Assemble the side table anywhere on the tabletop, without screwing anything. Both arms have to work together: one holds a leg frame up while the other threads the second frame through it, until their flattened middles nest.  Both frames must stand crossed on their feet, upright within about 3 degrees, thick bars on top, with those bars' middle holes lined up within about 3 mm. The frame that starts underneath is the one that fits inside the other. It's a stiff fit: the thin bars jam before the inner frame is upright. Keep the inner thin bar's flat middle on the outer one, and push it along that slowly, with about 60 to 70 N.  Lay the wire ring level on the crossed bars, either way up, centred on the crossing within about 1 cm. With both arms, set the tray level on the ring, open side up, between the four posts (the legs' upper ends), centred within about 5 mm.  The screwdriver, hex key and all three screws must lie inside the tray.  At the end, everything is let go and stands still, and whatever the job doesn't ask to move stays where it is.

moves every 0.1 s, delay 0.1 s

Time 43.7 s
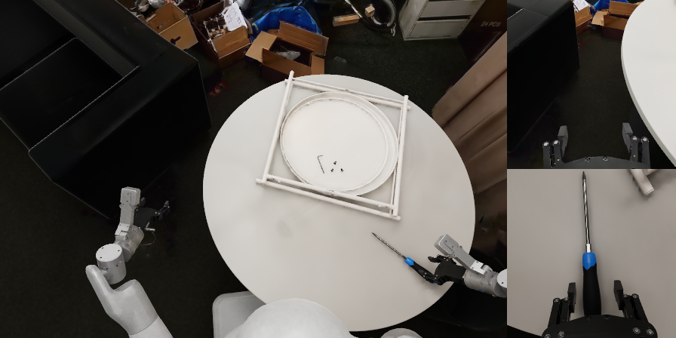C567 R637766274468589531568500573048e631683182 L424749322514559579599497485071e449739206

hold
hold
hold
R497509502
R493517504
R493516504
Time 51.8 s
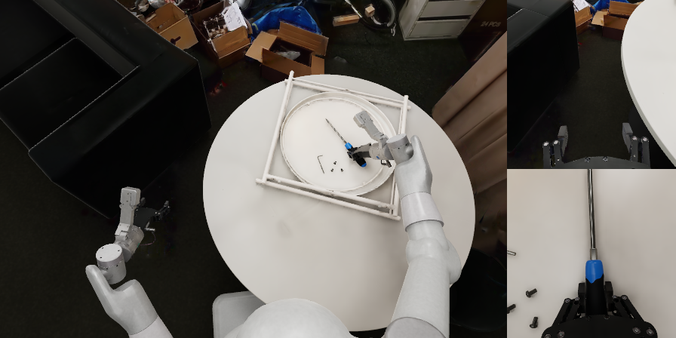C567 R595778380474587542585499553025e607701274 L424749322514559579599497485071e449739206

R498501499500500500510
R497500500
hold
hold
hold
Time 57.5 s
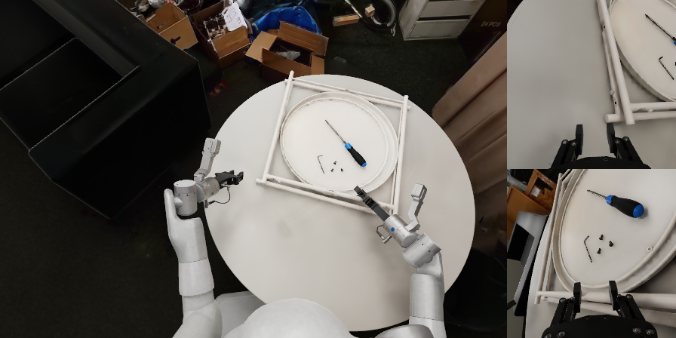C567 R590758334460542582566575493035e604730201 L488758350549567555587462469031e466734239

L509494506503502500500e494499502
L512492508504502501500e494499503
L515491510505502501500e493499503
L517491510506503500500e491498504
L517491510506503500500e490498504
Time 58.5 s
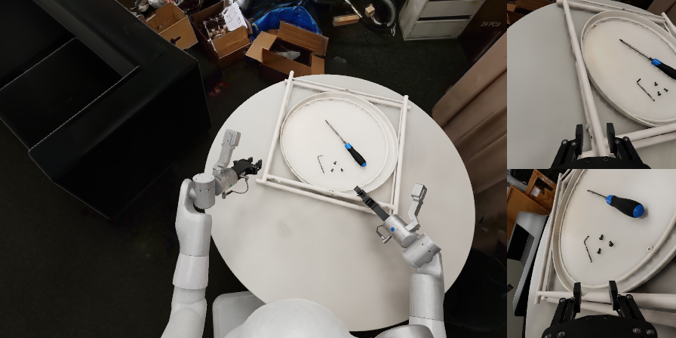C567 R590758334460542582566575493035e604730201 L504751359553558562584465459031e457732243

L513505502499498499500e488496505
L511508500497498499500e488496505
L508511500496497499500e488495505
L505513499496496500500e489496504
L503515497495496500500e490496503
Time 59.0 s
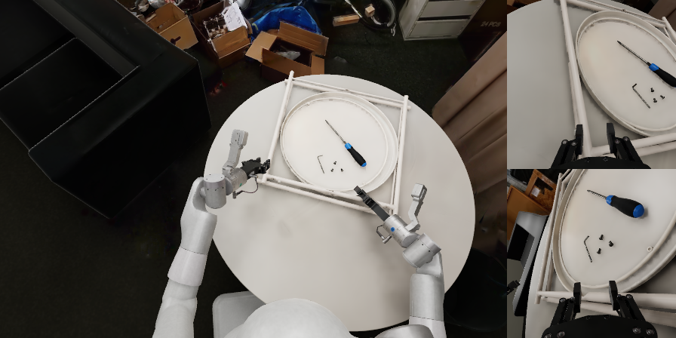C567 R590758334460542582566575493035e604730201 L510754360552559562585461465031e451730245

L501516495494496500500e491496503
L499516495494496501500e492496503
L498515496495497501500e493497503
L498512496496497501500e494497502
L498509497497497501500e496498501
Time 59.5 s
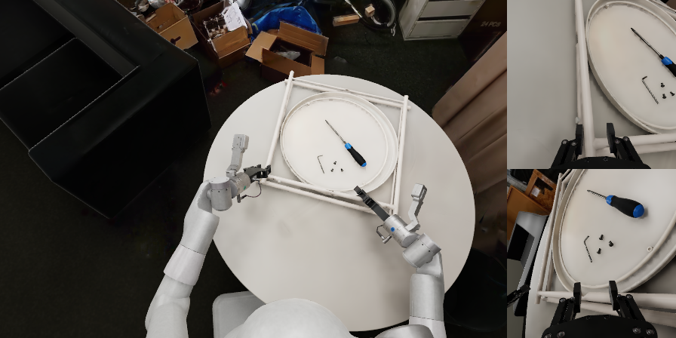C567 R590758334460542582566575493035e604730201 L510762357548565559587458476031e447728247

L499505498e498499501
Le499499501
hold
hold
hold
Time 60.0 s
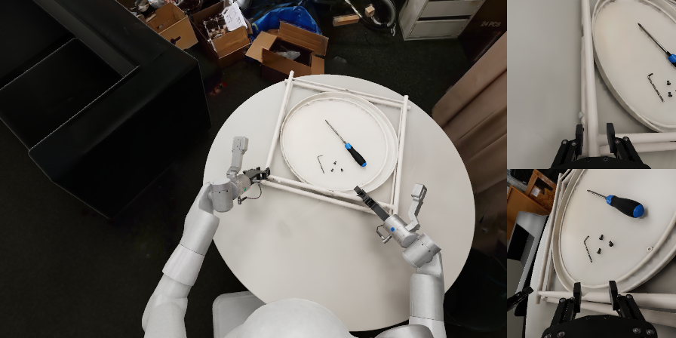C567 R590758334460542582566575493035e604730201 L510764356546567558588458478031e446728247

hold
R498499501501500501500e500500499
R494495503503501503500e499500498
R489490506505503506500e498500497
R484485507506504508500e498500496
R481482508507505511500e498500495
R481480508508507513500e497500495
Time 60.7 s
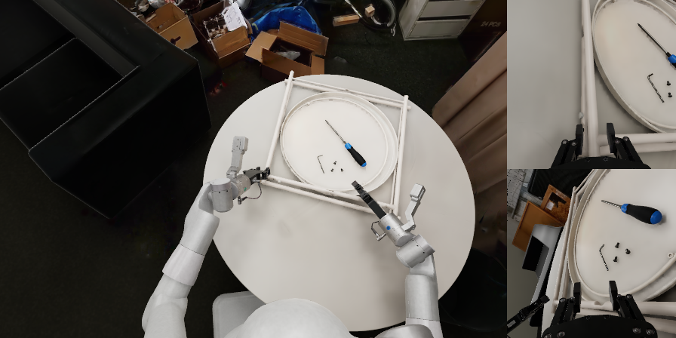C567 R585751338461531587558582497035e603730200 L510764356546567558588458478031e446728247

R482480506508508515500e496500493
R483480504507510517500e496499493
R487483502506512519500e496499492
R491489499504513520500e496499492
R496495497501514520500e495499492
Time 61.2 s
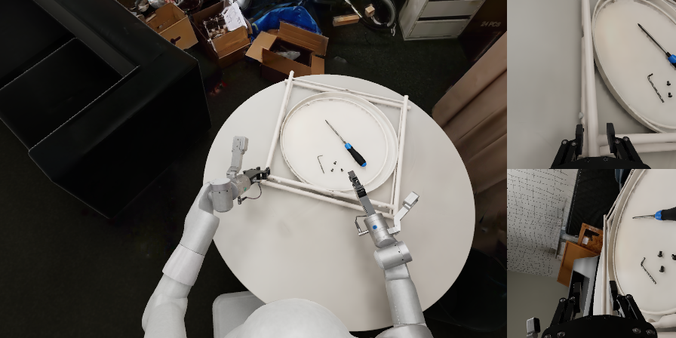C567 R579740341474508596529596500035e601730197 L510764356546567558588458478031e446728247

R498501494499515520500e495499492
R500508490497515520500e495499492
R501515486495515519500e496498492
R502521484493515517500e496498492
R500525482492513516500e496499493
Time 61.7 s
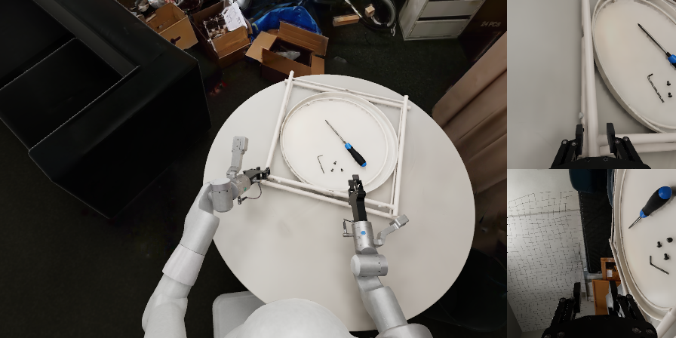C567 R581742337501508600493599493035e599729194 L510764356546567558588458478031e446728247

R499525481491512514500e496499494
R498524481491510511500e497499494
R496522483492507509500e498499495
R497518486494505507500e498499496
R498511491496503504500e499499498
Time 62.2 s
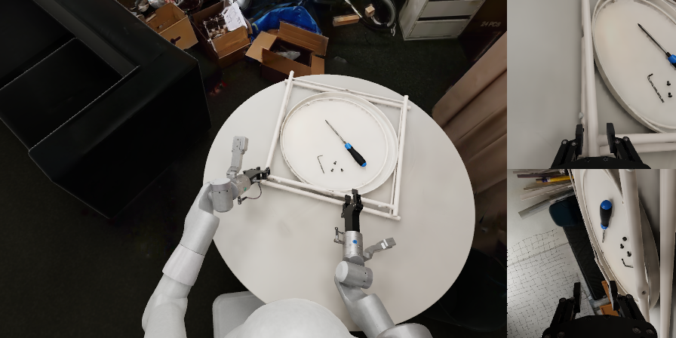C567 R581754329517524596469594482035e598729191 L510764356546567558588458478031e446728247

R498505496e500500499
R498502498
R499502499
hold
R500502499
R500502499
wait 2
L504506506
L507513511
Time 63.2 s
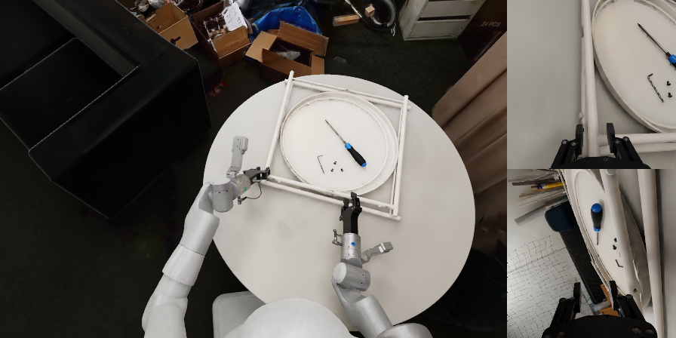C567 R580755328518527595467592480035e597729191 L510765357546566559588458478031e446727247

L510516512
L510516512
L510514511
L509512509e506491513
L505506505499501500470e502493509
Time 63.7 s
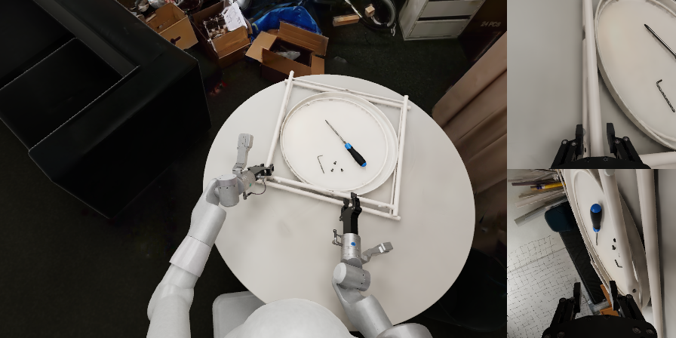C567 R580756327518527595467592480035e597729191 L514772363546566559588458478031e450725252

L501502502499501501470
L501501500500500500481
L501501500500500500485
L500501500500500500485
L500501499500500500485
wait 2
L502480500
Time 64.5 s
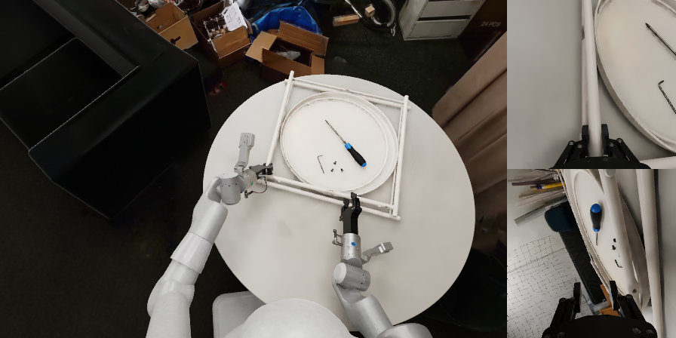C567 R580756327518527595467592480035e597729191 L515773364547567558588458478016e450723254

L503459500
L509440503
L512434504
L514435503502500498490e502487514
L515439502502500498490e500485516
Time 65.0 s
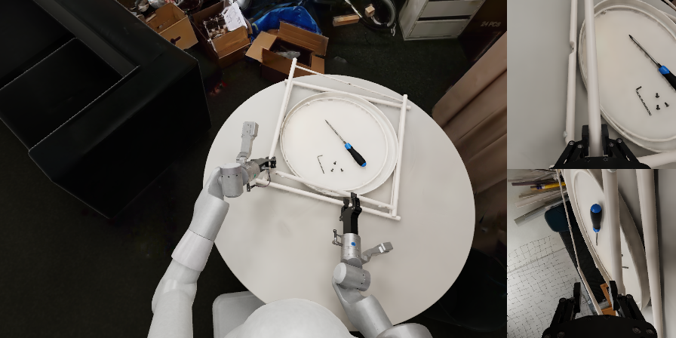C567 R580756327518527595467592480035e597729191 L517753363546569556589458479016e452722256

L509461503503501499490
L504482503
L502494502
L502494501
L502494501
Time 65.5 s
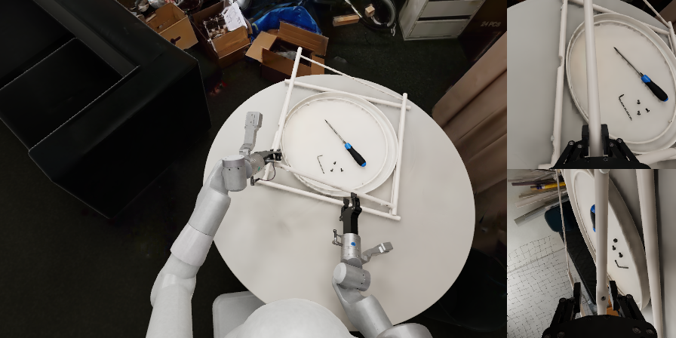C567 R580756327518527595467592480035e597729191 L520742363546568557588458478016e452719260

L502494501
L502495501
L501496501
L501498500
hold
hold
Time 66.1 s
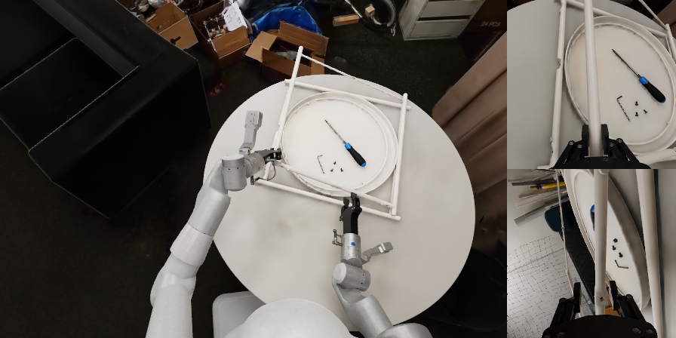C567 R580756327518527595467592480035e597729191 L520741363547567558588458478016e452719260

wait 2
R500507510502500500500
R501514520504500501500
R500509516503501501500
R502504516
R502503518
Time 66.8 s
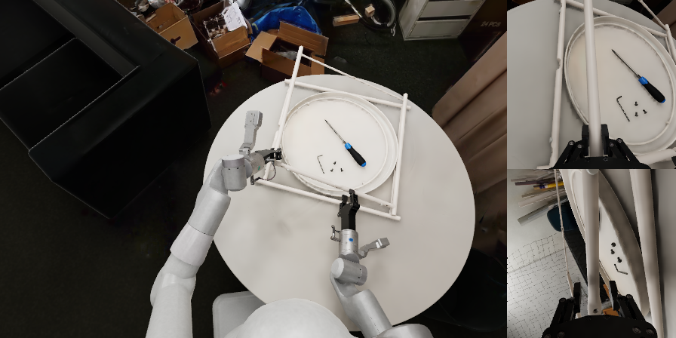C567 R581760333518524595466593483035e595731195 L520741363547567558588458478016e452719260

R502502519501500501500
R502500514
R502500512
R502500511
R502500510
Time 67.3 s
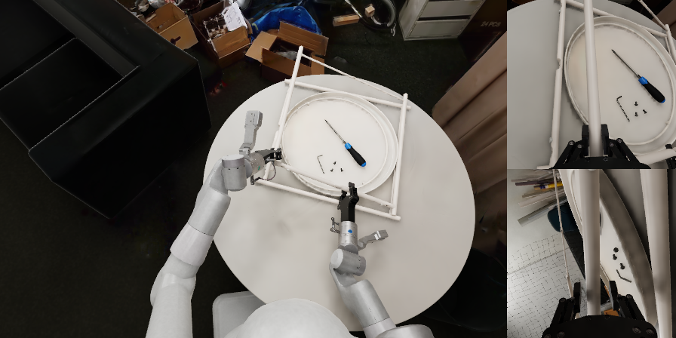C567 R582762339518524595466593484035e594734200 L520741363547567558588458478016e452719260

R502500509
R501500509
R501500509
R501499507
R500499504501500500465
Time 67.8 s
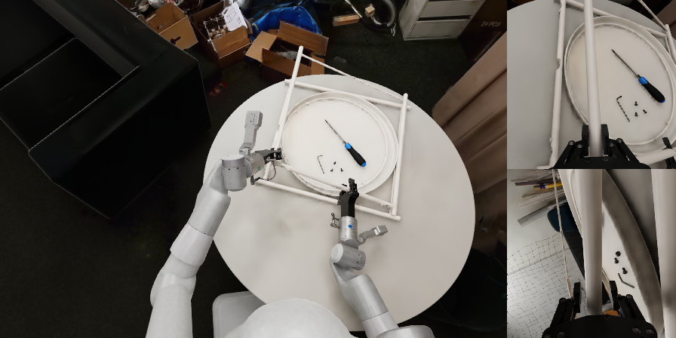C567 R582763343518523595466593484035e594735204 L520741363547567558588458478016e452719260

R500499502501500500465
R500499501500500500478
R499500501500500501486
R499500501500500501486
R499500501500500500486
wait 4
R501489501493499497490 L499502504496500494490
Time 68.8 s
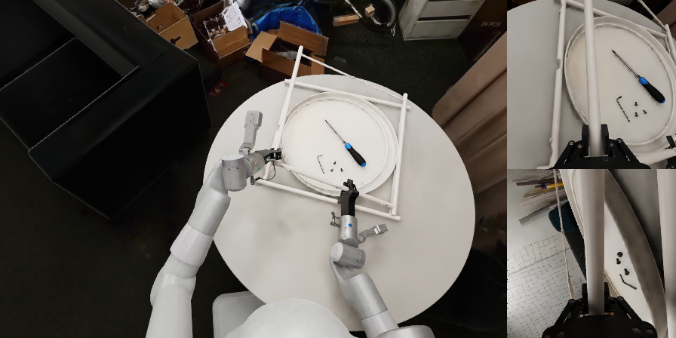C567 R583762344518523596466593484015e595735205 L520741363547567558588458478016e451718260

R502478501486498493490 L497504507493500487490
R501468504487497491490 L496502510491498484490e490491506
R500467507489497491490 L494502510490495485490e491490507
R499469510490497493490 L494501510490493487490
R499470511491497493490 L495501510490492488490
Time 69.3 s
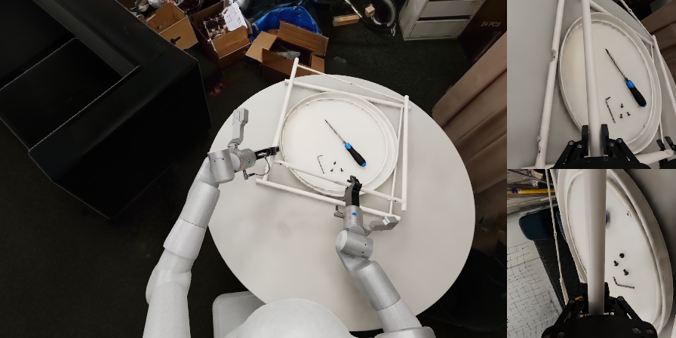C567 R584755344520544588477589461016e605732215 L519743366560563550576436489016e449716262

R499471511492498493490 L497501509489492488490
R498472512493498494490 L497501508489491488490e501494505
R498480509497498496490e504495521 L498499506494494493519e497495504
R498487506e498501505 L498499503499499499519
R498494502 L499500501500500500516
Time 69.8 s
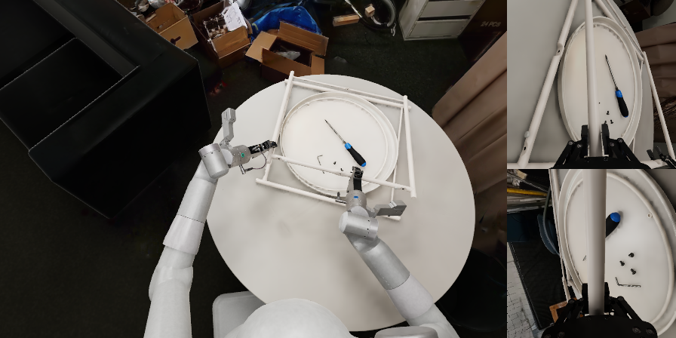C567 R583746347522554581486584448016e613727230 L518744369565559548564424508023e450715263

R500495501 L499501501499500500505
R500495501 L498503500
R501495501 L498503500
R501495501 L498503500
R501496502 L488493495501500502500
